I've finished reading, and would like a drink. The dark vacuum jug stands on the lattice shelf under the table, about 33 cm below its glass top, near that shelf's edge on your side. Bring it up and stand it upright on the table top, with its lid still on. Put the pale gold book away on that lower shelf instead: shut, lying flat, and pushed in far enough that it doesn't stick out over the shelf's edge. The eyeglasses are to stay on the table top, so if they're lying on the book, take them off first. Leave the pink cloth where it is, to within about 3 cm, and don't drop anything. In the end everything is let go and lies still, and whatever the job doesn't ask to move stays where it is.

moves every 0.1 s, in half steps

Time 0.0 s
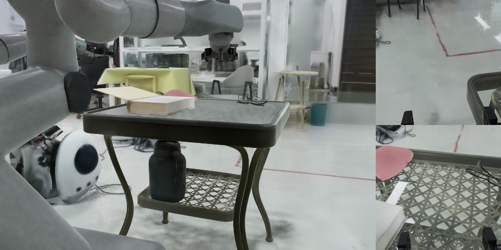C511 R524501524507528596600498493071e466480399 L412496618546523586589497454071e352496489

R495508491497496495500
R491516484496492489500
R485532465489486476500
R477546451484480468500
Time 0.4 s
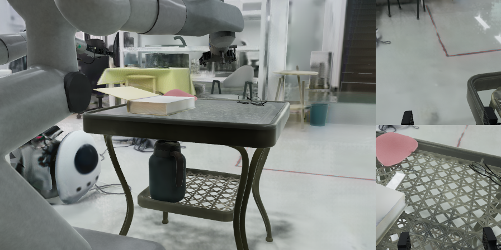C511 R522505520504532595599485501071e466477396 L412496618546523586589497454071e352496489

R467564432479472457500
R462574418476468447500
R459584409473464442500
R454588404472462440500e495434453
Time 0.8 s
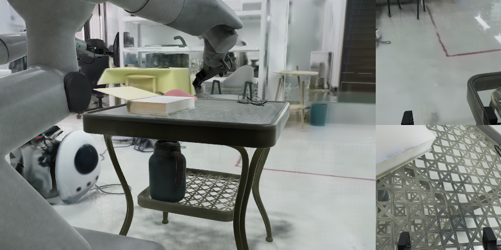C511 R514519504498547588581450529071e466466386 L412496618546523586589497454071e352496489

R452590405472460440500
R450590404471458443500
R453590410473454446500
R453592414474452448500
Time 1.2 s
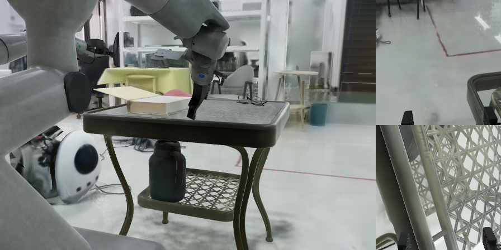C511 R506538486496566575538431562071e464457381 L412496618546523586589497454071e352496489

R454598420473448451500
R454600425470444455500
R456600442472444454500
R460598456477444453500
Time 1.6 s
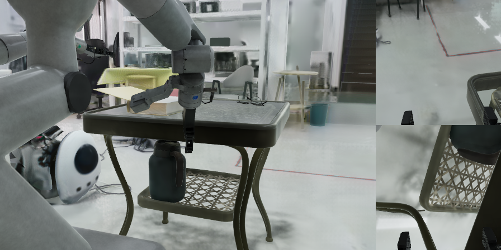C511 R499556473496580560491440580071e465455380 L412496618546523586589497454071e352496489

R459592488486448450500
R462588514495450446500
R460580552508454441500
R465576577517458436500
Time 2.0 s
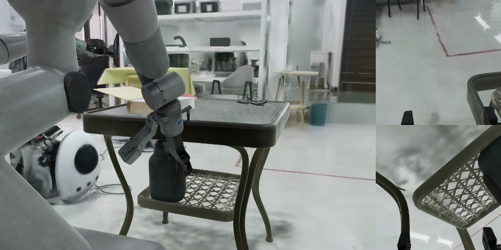C511 R492576476513580558436462567071e470463385 L412496618546523586589497454071e352496489

R465568594524462436500
R468566600526464440500e522594581
R473556588523472451500e567582589
R480546575518474458500
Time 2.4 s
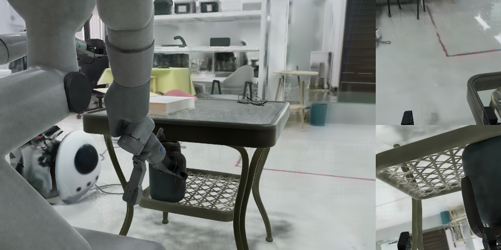C511 R487587493529560574412485546071e476479399 L412496618546523586589497454071e352496489

R486530553513478470500
R491520542509484479500e549534571
R495510521503492489500
R495502512
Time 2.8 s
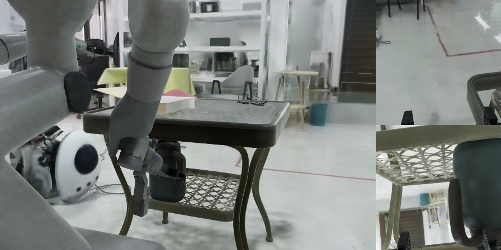C511 R486591499529553580407495537071e485485411 L412496618546523586589497454071e352496489

R499500503
hold
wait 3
R504508516502500499489
R507516533504500498489
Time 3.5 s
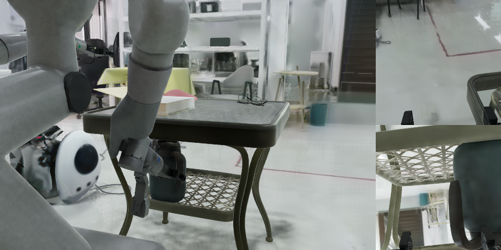C511 R486592501529552580407495537065e484487414 L412496618546523586589497454071e352496489

R512524564505502497482
R516532583506502494488e497538593
R519530592506502494487e497536607
R518526595506498494493
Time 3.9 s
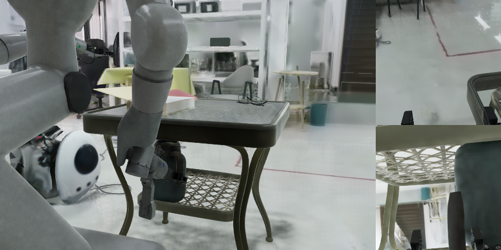C511 R489598513532550581408497538049e483492427 L412496618546523586589497454071e352496489

R517518580505500497492
R519510563504500498495
R522504552502500499495e503504560
R520502548e506502556
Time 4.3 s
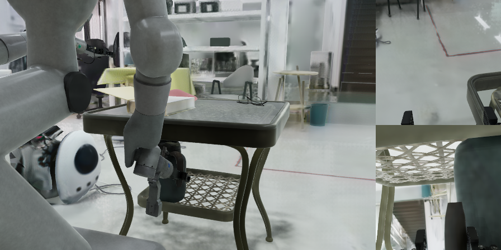C511 R493601526532548582408496539040e480495441 L412496618546523586589497454071e352496489

R517498534501502497500
R517500514502508499500
R525500488500516500500
R538500474500522500500
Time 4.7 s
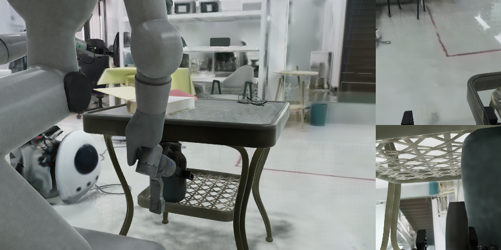C511 R497601530537547580410497543039e479495446 L412496618546523586589497454071e352496489

R542502465500524500494
R542502461500526500494
R541504459498526501495
R540504460498526501500
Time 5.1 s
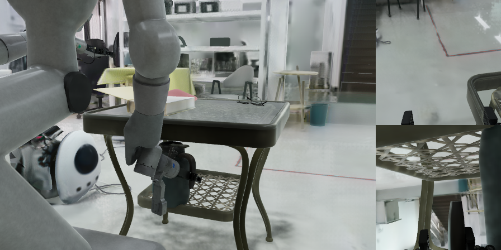C511 R505601523549547573418497557034e478495444 L412496618546523586589497454071e352496489

R534502470500520500500
R526500477500516500500
R514502483500510500467
R506502490500504500467
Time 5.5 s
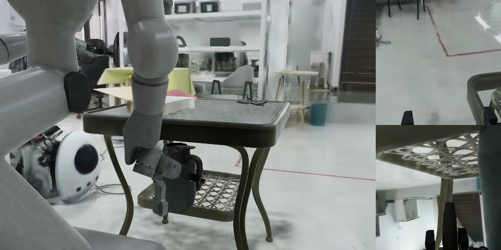C511 R509601520556547568424497565023e478496444 L412496618546523586589497454071e352496489

R505502493499502498478e507498505
R505500497499502498487
R504500498499500498487
R505500497500500500487
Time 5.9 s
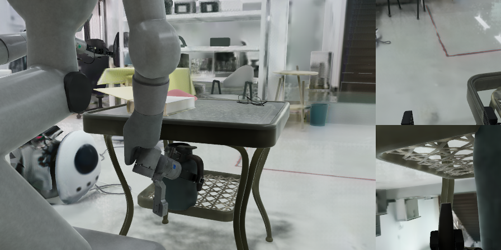C511 R509601519557547568425497566014e478495445 L412496618546523586589497454071e352496489

R501498490
R499496487
R494490481504500503490
R490486478506498503490
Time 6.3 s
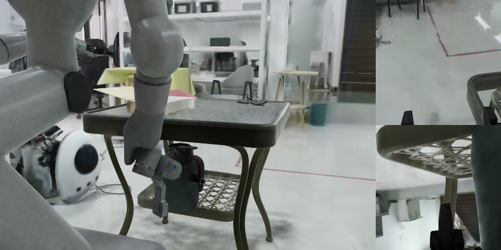C511 R510601516557547567425496566014e480495442 L412496618546523586589497454071e352496489

R491484475508500502490
R488480479509500504490
R487480489509498504490
R492482493508498502490
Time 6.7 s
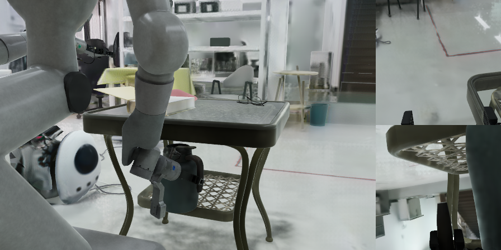C511 R509598510556546569425493566015e482494435 L412496618546523586589497454071e352496489

R494488501507500501490
R493490508
R494492510
R495492512
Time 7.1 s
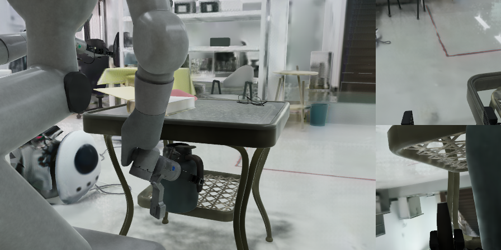C511 R509598509557545569425492566015e483494434 L412496618546523586589497454071e352496489

R495492512
R495492512
R494494510
R495496507
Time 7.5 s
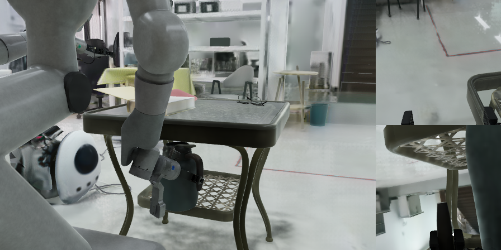C511 R509597510556544570425491566015e483494434 L412496618546523586589497454071e352496489

R497498504
hold
hold
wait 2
R498498492500498500490
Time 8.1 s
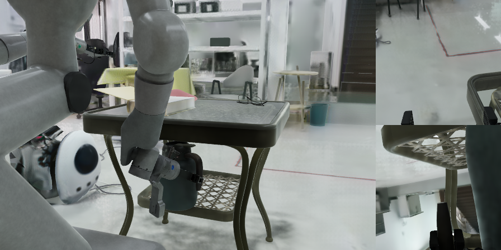C511 R508597511556544570425490566015e483494434 L412496618546523586589497454071e352496489

R496496484500496500490
R493498454
R492500431
R491504397
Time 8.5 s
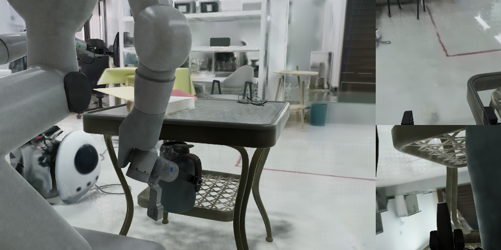C511 R507595502555543571424490565015e483492428 L412496618546523586589497454071e352496489

R491504377497504499490
R493510355497512499490
R497512349497516499490e448490447
R499512345497516499490e438492454
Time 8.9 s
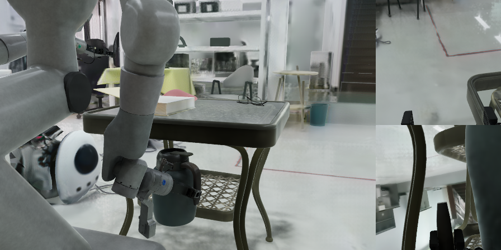C511 R506596477560542568429489569015e478490418 L412496618546523586589497454071e352496489

R502512339497518499490
R514496355496510497490
R520478375
R545448404497492499490
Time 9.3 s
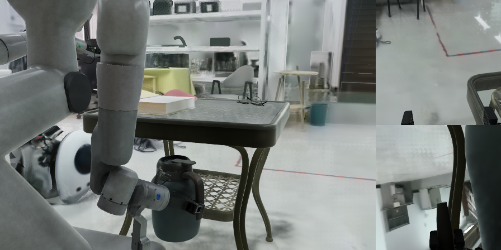C511 R508593453563542566432489572015e472485409 L412496618546523586589497454071e352496489

R561426428497480499490
R573404455497468499490
R575394470496460500490e587386413
R581384481497458499490e582380434
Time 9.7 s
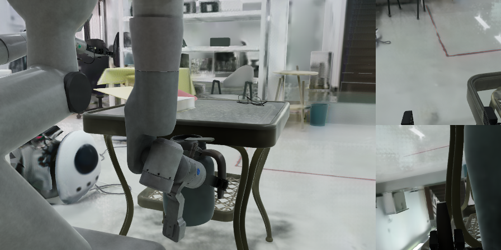C511 R520577447548542577418489557015e487469392 L412496618546523586589497454071e352496489

R588382477497462499490
R589384479497460499490
R582386482497458499490
R580388492496456497490e564404504
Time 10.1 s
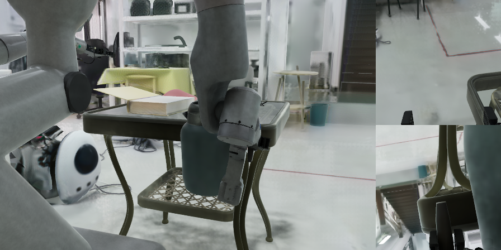C511 R538550445520541589404489527015e507445389 L412496618546523586589497454071e352496489

R575388504495454498490e554412511
R572384519496452497490
R568386536496448497490
R558392551495446498490
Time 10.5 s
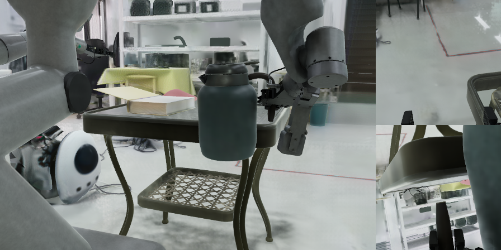C511 R548529450491541591401490495015e517431394 L412496618546523586589497454071e352496489

R557394562495448498490e543462540
R552412581495462498490e529480532
R558424593498478496490
R549452614499496498490
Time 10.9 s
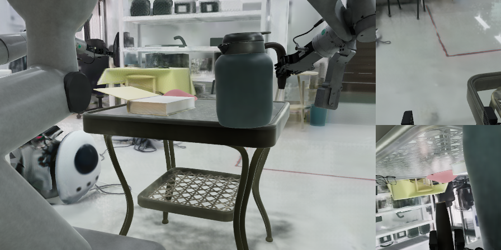C511 R559510468466544583406491466015e525426402 L412496618546523586589497454071e352496489

R543476623498512501490
R535490634501522502490e509510511
R533496639501528502490e508516514
R534494645503530501490
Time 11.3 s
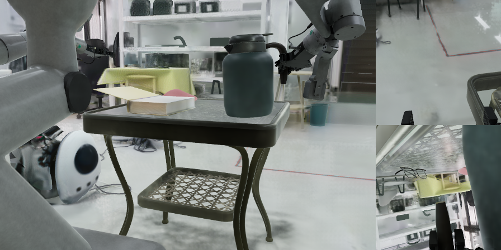C511 R567509494480545587402491482015e528426407 L412496618546523586589497454071e352496489

R532496645503530501490
R530500641501530502490
R527502636499528503490e534498570
R523510615498522501490e536484590
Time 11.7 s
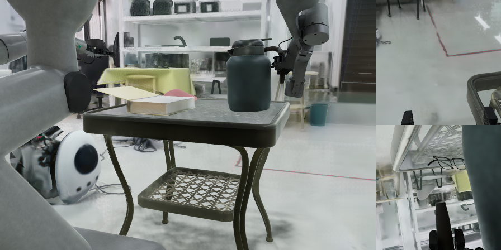C511 R574510522499544590401490504016e534426419 L412496618546523586589497454071e352496489

R521512600502518499490
R512532564500510500490
R508544532496506500490e518478607
R508540507496504500490e511484586
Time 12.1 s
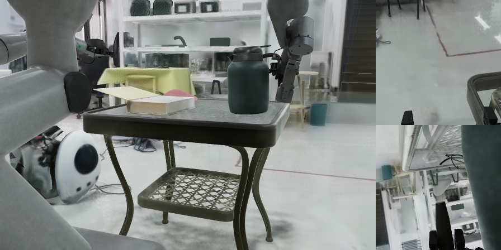C511 R575515534506543590401489511016e539423437 L412496618546523586589497454071e352496489

R506524503
R505520497
R503520496
R502510499e499498519
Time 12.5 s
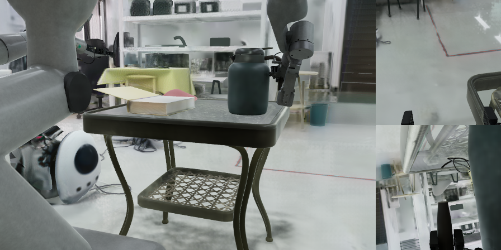C511 R576517534506543590401490511014e540422444 L412496618546523586589497454071e352496489

R501508497e500496516
R502508495496500500522
R503508496496500500523
R503508496496502502519
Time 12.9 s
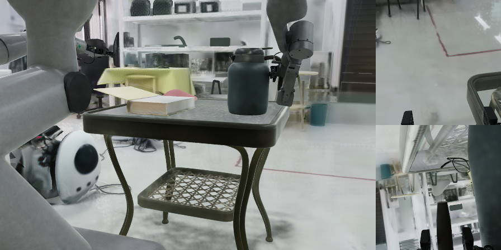C511 R576517535505543590401490511033e540421446 L412496618546523586589497454071e352496489

R503508494498502501505
R504506495
R504504498
hold
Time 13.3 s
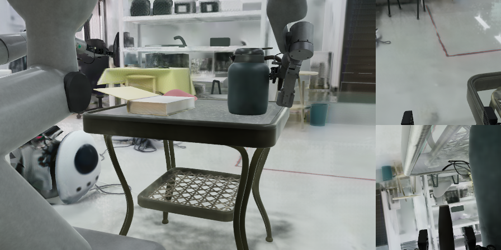C511 R576518534506544590401490511036e540422445 L412496618546523586589497454071e352496489

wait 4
R499500482
R498500467
R498498439500500500512
R500494425500500500512
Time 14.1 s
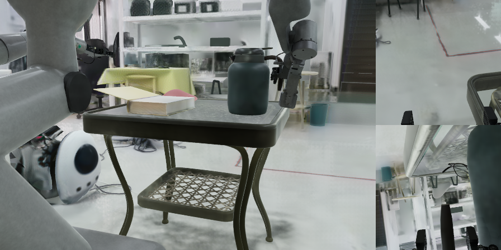C511 R576519526506544589401491511042e539421439 L412496618546523586589497454071e352496489

R504490425501502502511
R505486438e491492446
R504486470e498488488
R501490493
